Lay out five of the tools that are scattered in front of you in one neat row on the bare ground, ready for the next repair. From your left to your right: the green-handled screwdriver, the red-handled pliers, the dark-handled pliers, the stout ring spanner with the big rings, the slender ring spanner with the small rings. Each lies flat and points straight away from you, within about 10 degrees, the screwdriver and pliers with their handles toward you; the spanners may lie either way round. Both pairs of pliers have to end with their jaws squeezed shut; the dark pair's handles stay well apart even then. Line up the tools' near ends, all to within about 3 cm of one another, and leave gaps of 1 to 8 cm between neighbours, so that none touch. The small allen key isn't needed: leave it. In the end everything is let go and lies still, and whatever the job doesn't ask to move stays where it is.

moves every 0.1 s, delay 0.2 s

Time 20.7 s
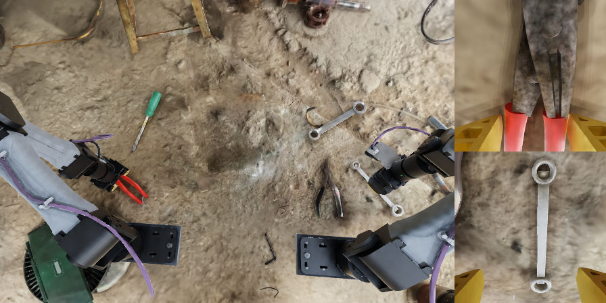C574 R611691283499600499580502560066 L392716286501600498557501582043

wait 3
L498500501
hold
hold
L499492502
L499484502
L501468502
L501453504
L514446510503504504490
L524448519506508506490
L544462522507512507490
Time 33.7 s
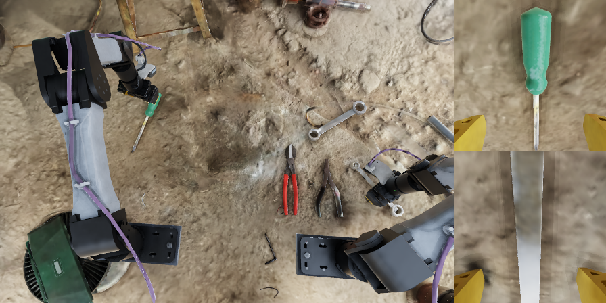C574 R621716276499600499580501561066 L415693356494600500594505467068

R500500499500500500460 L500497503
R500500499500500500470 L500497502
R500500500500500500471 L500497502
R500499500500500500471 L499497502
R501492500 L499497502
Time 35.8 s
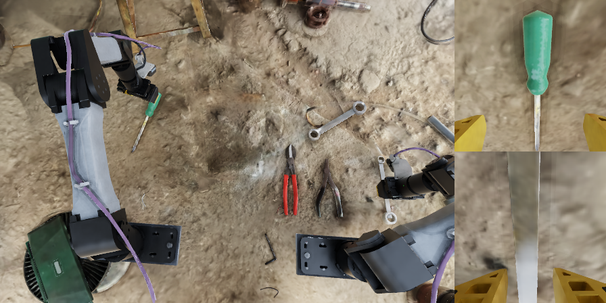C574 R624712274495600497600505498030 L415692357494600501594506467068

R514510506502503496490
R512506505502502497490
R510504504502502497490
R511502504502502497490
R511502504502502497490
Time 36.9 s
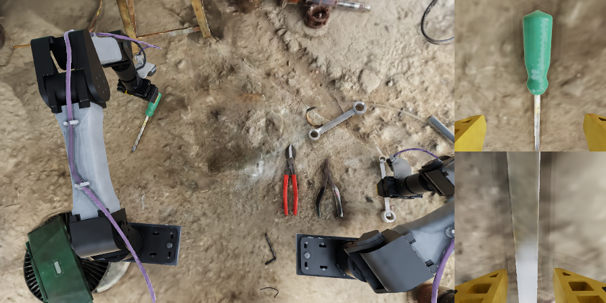C574 R628715275499600499600501496030 L415692357494600501594506467068

hold
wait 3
R500501501 L501507501500500502500
R500504500 L501514501501500504500
R500503500500500501534 L500526502502499506500
R499502500500500501534 L499538501502499507500
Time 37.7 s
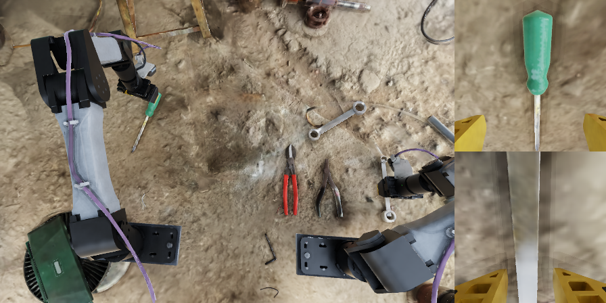C574 R628715276500600499600500495030 L415692357494600502594506467068

R499500500500500501528 L500549497500499506500
R498500499 L501558492498498505500
R497500499 L500553492497498504500
R497500499 L499544494498498504500
R499493500 L498534498500498504500
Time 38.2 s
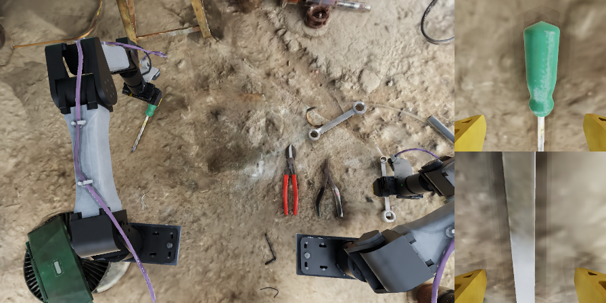C574 R629716276500600500600500495063 L415703358491599504594510466068

R500486501 L499530498500498504500
R500472501 L500528495499498503500
R501459501 L500528494498498503500
R499442511500503501500 L500525492498498503500
R500433522500507499500 L501522492498498503500
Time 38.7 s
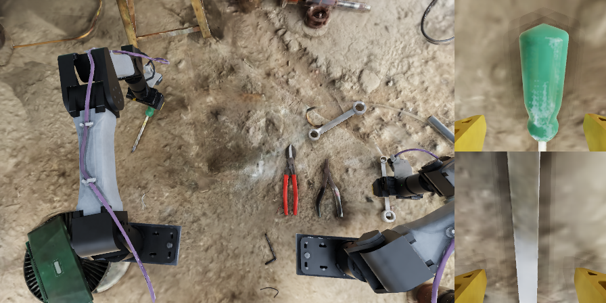C574 R627713275498600499600502495063 L414708360490599506593512466068

R489439541500515499500 L501520490497498502500
R476450556500521501500 L501520490497498502500
R464467565499527503514 L501520490497498502500
R461476567498532504514 L501520489497498502500
R467481569499536502507 L501518489497498502500
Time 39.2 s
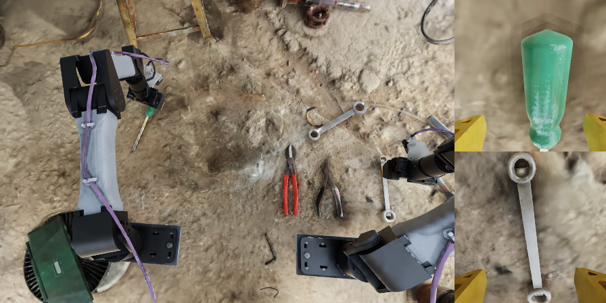C574 R624696291501600500598499480069 L414709360489599506593513466068

R469485570499538502500 L501511492498498502500
R466491566498538503500 L500503499
R461499559496538505500 L498498504
R459504549494537506500 L498497505
R460504543493535506500 L499497504
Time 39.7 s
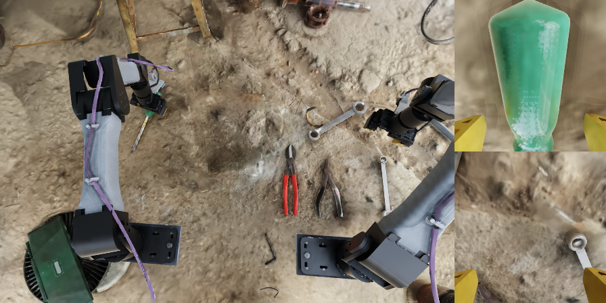C574 R615690324504600505583500444076 L415714356487599502594513468068

R466502534493530505500 L499498502
R470500528494527505500
R475500517493521504500
R479502510493517504500
R483503500493511503500
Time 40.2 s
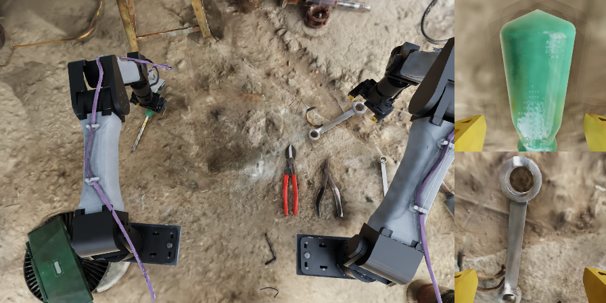C574 R605691345502600504559502419076 L415714357487599503594514468068

R486502494494506503500
R488502490494503502500
R490501493495501502500
R491501494496500502500
R491501495496499501500
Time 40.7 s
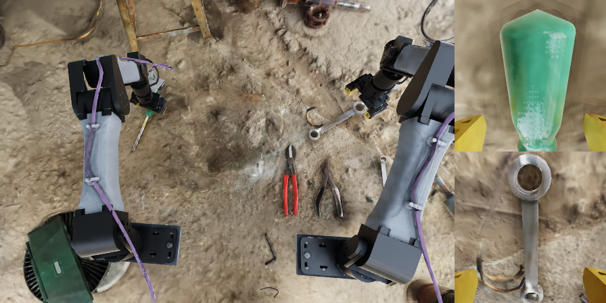C574 R603691346501600501550501414076 L415714357487599503594514468068

R492501496497499501500
R494501498
R497501499
hold
hold
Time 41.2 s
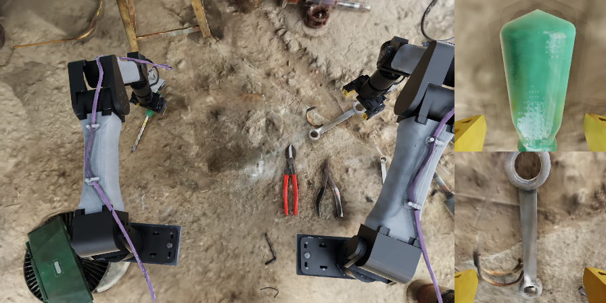C574 R600692345499600498551499414076 L415714357487599503594514468068

hold
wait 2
L500499500500500499460
L501500500500500499460
L501499500500501500460
L501499500500501500469
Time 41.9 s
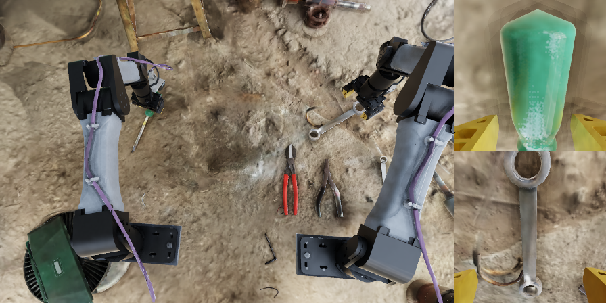C574 R600692345499600498551499414076 L415714357487599503594514468032

L500499500500500500469
L500500500500500500470
L499493504
L498487508
L499472509500501500490
L501458510500502500490
L514448499500512499490
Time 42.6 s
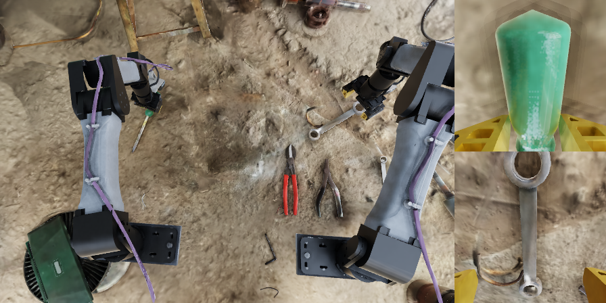C574 R600692345499600498551499414076 L415714357487599503594513468031

L526443491501522499490
L543453482502533498490
L554467482505541498490
L561481478505546497490
L561488476505547496490
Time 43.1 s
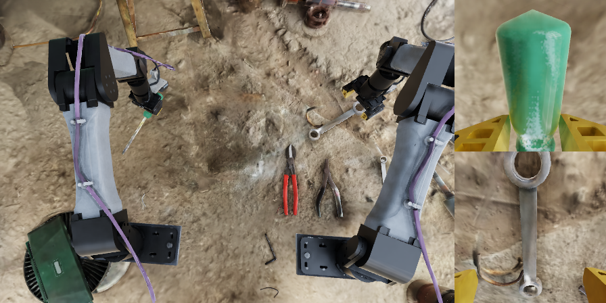C574 R600692345499600498551499414076 L424699346488599500583510446031

L558490478506548496490
L557489481506547496490
L559488482506547496490
L561488482506548495490
L562489478505548495490
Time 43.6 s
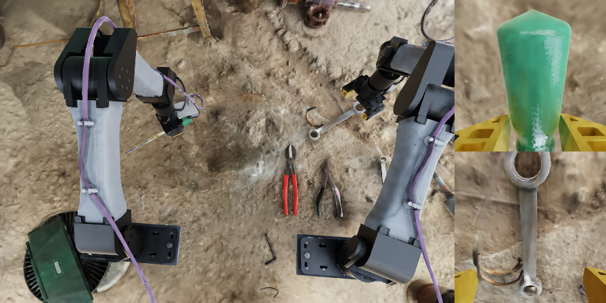C574 R600692345499600498551499414076 L447698328493600501539504408031

L561490474503547495490
L561491471503547496490
L562492470502546496490
L562492468501546496490
L562493467501545496490
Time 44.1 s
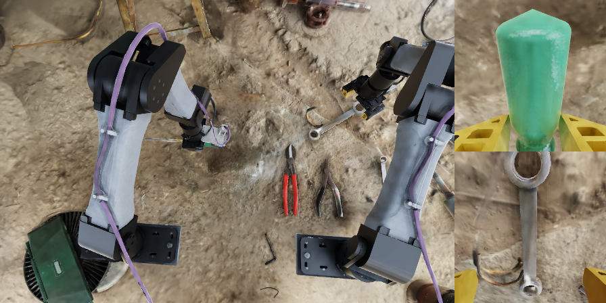C574 R600692345499600498551499414076 L471697313498600503479502402031

L561493464500545497490
L560493462499545498490
L560493460499545498490
L560493460498545499490
L560495460498544500490
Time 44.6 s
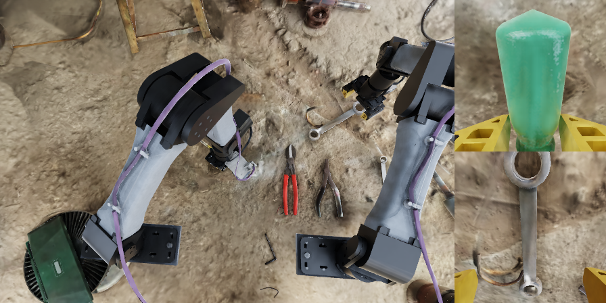C574 R600692345499600498551499414076 L494697296500600503428502431031

L559497459497544501490
L552505456497542503490
L542514454496541505490
L524529459495533507490
L510538465495527509490
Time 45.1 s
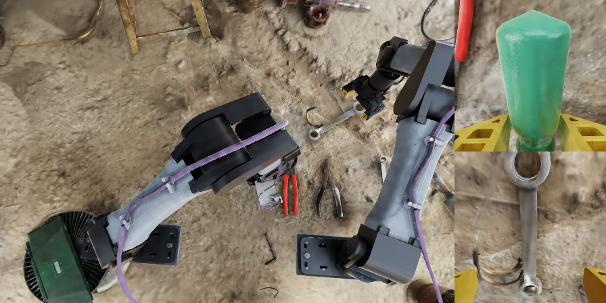C574 R600692344499600498551499414076 L523695283507600505402508481031

L496540477495516509490
L490538486496509507490
L489531492496505506490
L491527493497503504490
L494521495497502503490
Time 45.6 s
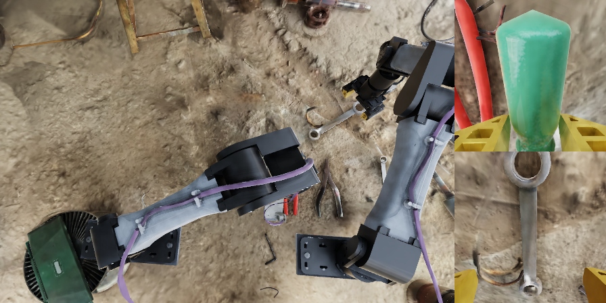C574 R600692345499600498551499414076 L528707275502600502400502503031

L494517495498502502490
L495513496498501502490
L495511496498501502490
L496510496
L495509496498501502490
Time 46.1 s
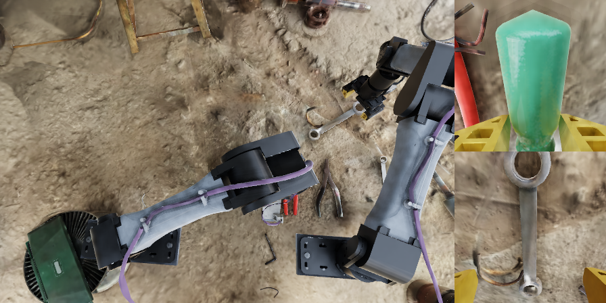C574 R600692345499600498551499414076 L527711275501600502400501504031

L494509496498501502490
L494509496498501502490
L494508495498501502490
L496505496
L499501498
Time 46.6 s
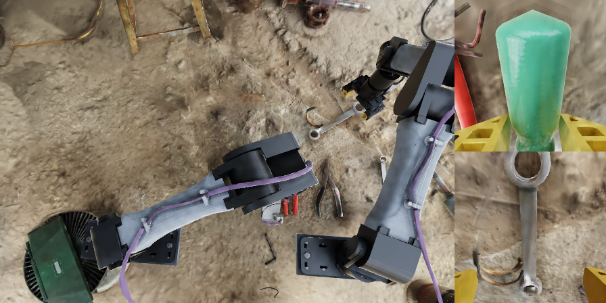C574 R600692345499600498551499414076 L526713274500600501400500505031

hold
hold
L498500499
L497500499
L497500499
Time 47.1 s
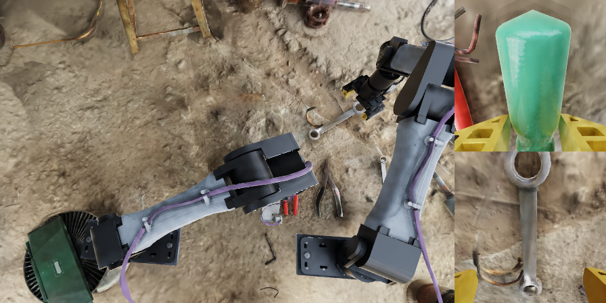C574 R600692345499600498551499414076 L527713274500600500400500505031

R497506499 L497502499
R493512497 L497504499
R489524494 L498504499500500501534
R483536489 L498503499500500501534
R481546487 L499502500500500501528
R482550488 L497502500
R488543493 L497502499
R494533500 L496502499
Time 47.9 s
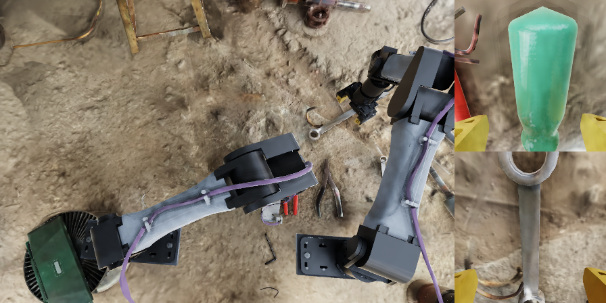C574 R597704342499600497551498414076 L527714274500600500400500505064

R499519508503501499500 L498495500
R500512511504501499500 L501488501
R500509508503501499500 L502473502
R498509504 L505458503
R497507501 L497441510501494498500
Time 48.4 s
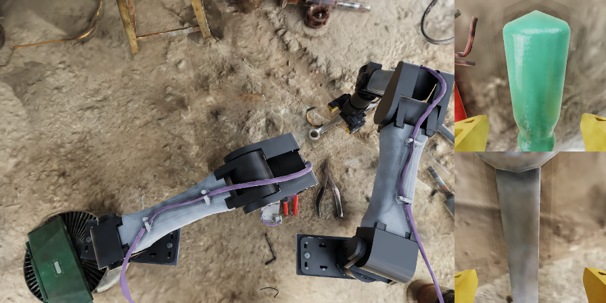C574 R596714341499600498551499414076 L525713273497600499400497505064

R497504500 L492431517502489496500
R497502501 L473438528502478496500
R497501502 L455450537502469497500
R497501502 L446466539501464498500
R497500502 L449476538502464497500
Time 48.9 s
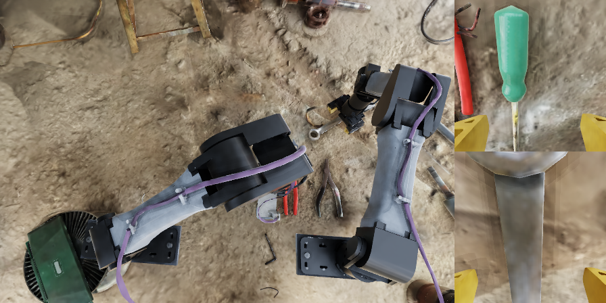C574 R596716341499600498551499414076 L515694278496600498401496491064

R497501501 L464481535504469495500
R497501500 L474482532506473494500
R498501500 L485484529506478493500
L490485526506482494500
L499487520506488494500
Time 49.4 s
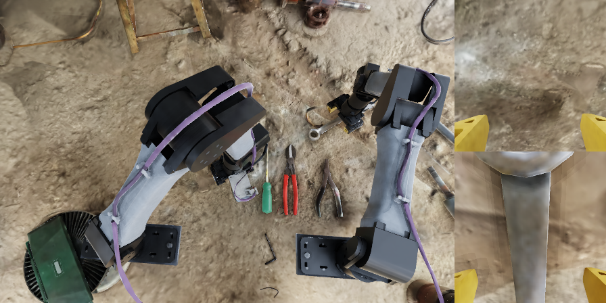C574 R595716342500600499550499414076 L493690288494600494412492454064

L505487515506493494500
L509488512506496495500
L510488511505496495500
L510488511505496495500
L510488511505497495500
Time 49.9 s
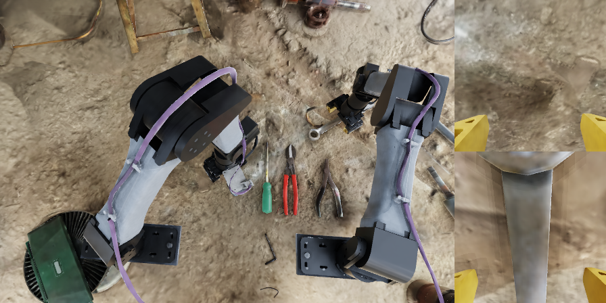C574 R595716342500600499550499414076 L490690290495600495415493447064

L509490510505497495500
L506494507503498497500
L501499502
hold
hold
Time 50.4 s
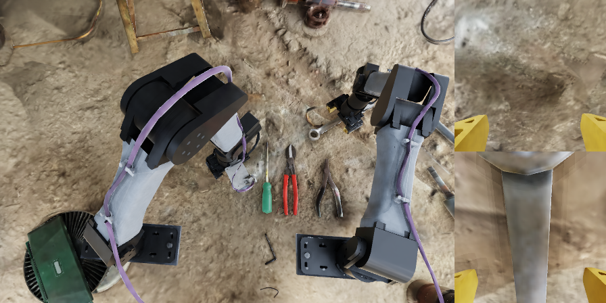C574 R595716342500600499550499414076 L493686293499600500417499445064

hold
R500500499499500500460
R500500499500500500460
R500500499500500500460
R500499499500500500460
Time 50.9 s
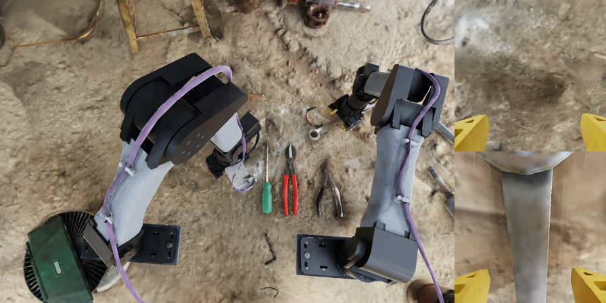C574 R595716342499600499550499414041 L493687293499600500417499445064

R500499499500500500460
R500499499500500500460
R501493503
R503487507
R504473508
R504459508500499500490
R507448490499491500490
R511438475500483500490
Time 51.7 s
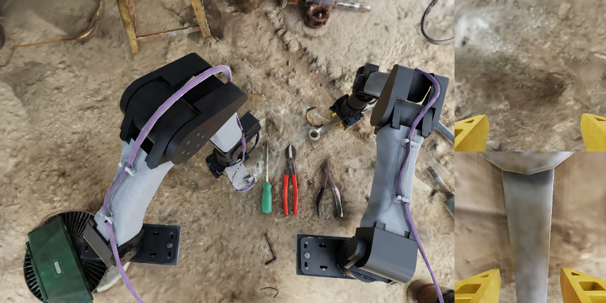C574 R595716341499600498550499414041 L493687293499600500417499445064

R518440464504473499490
R528450464509466498490
R535464460512462498490
R534475457511459497490
R532482455511457497490
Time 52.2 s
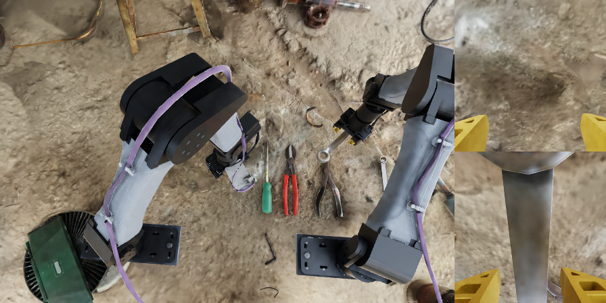C574 R595703316495599489572496431041 L493687293499600500417499445064

R532485457511455496490
R533490462512456496490
R535496466512458495490
R533505478511464494490
R529513488510470493490
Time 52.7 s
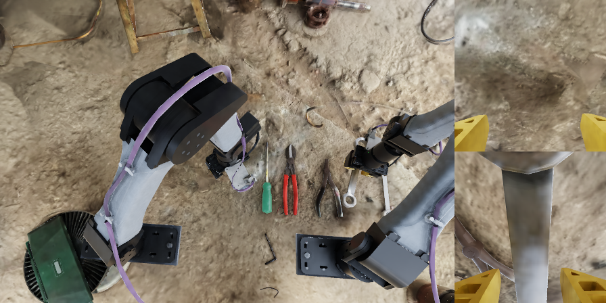C574 R599703287493599491595504469041 L493687293499600500417499445064

R523519501508479493490
R514526502505486495490
R508523501502492497490
R511518504502495497490
R513510507503497497490
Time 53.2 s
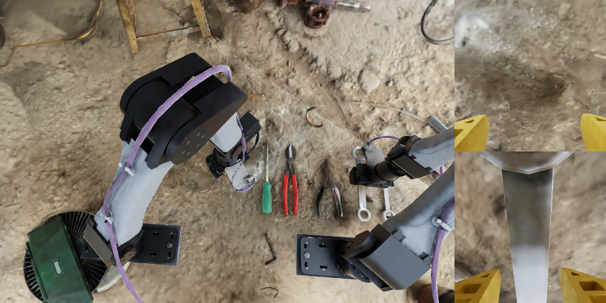C574 R603712283496600496600503493041 L493687293499600500417499445064

R514507507503498496490
R511503505502499497490
R509501503
R508499502
R509499502
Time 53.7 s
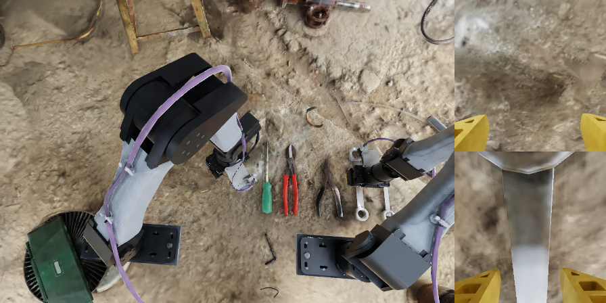C574 R604715284498600498600502494041 L493687293499600500417499445064

R509499502
R508499502
R506499501
R503499500
hold
hold
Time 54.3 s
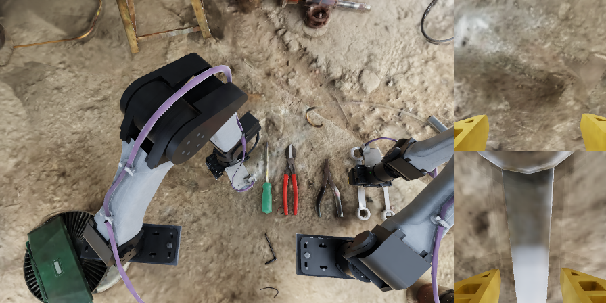C574 R606715285499600499600501495041 L493687293499600500417499445064

R501501500
R501503500
R501503501500500500534
R500503500500500500534
R498503499500500500530
R497503497
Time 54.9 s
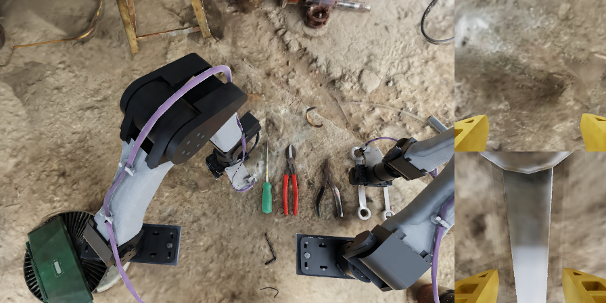C574 R607715285499600500600501495072 L493687293499600500417499445064

R497503497
R496503496
R496503496
R496494497
R497484498
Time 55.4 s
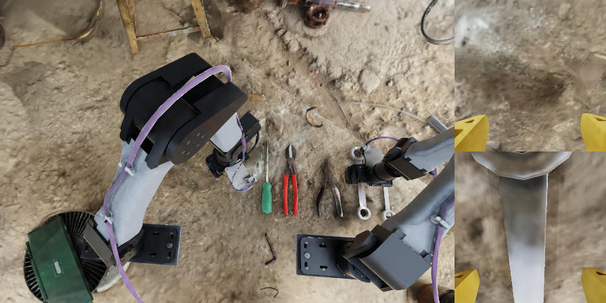C574 R607716285500600500600500495074 L493687293499600500417499445064

R499468499
R504452503
R522437512
R536430516
R551439515
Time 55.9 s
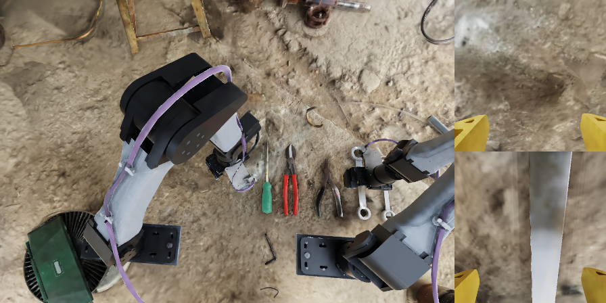C574 R606707283498600499600502495074 L493687293499600500417499445064

R557449511
R553464508497499503500
R543471504496498505500
R527478500495497506500
R517485498495497506500
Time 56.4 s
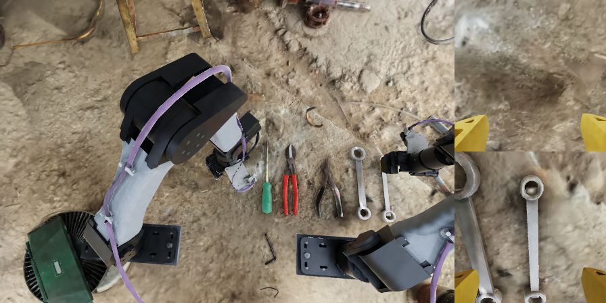C574 R631691292504600504600496492074 L493687293499600500417499445064

R501494493495497507500
R491500490494498507500
R487502490495499507500
R489501493496499506500
R492499495497500504500
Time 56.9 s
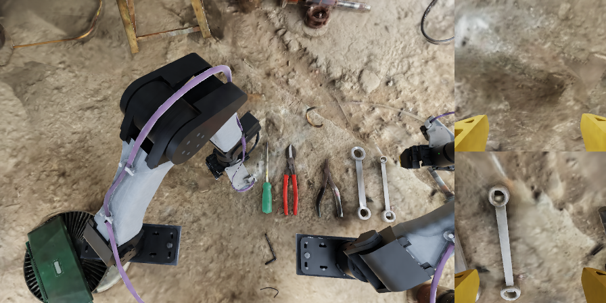C574 R637688293502600502600498495074 L493687293499600500417499445064

R494499496497500504500
R496499498498500503500
R497499499
R498500499
R498500499
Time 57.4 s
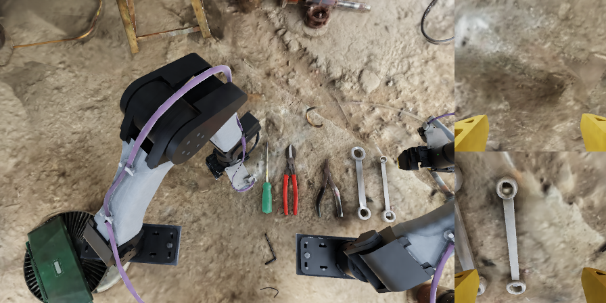C574 R636688292499600500600501495074 L493687293499600500417499445064

hold
hold
hold
hold
hold
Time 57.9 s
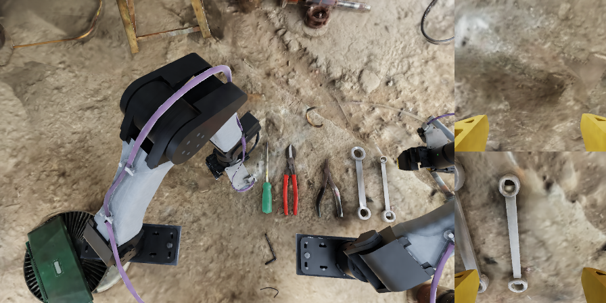C574 R636687291498600499600502495074 L493687293499600500417499445064

hold
hold
hold
hold
hold
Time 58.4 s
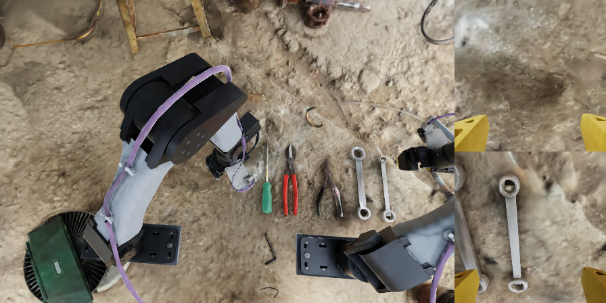C574 R636687291498600499600502495074 L493687293499600500417499445064

hold
hold
hold
